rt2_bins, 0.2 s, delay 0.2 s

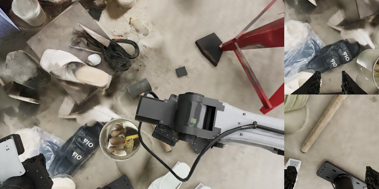R 129 -86 181, 2 1 -100, 56 -83 0, 83. L 203 251 299, 42 -5 -91, -11 -99 1, 27. Camera 147 -1 782, 15 -9 -99, -49 -87 0

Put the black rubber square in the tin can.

0 141 113 121 128 128 109 27 128 128 128 128 128 128 178
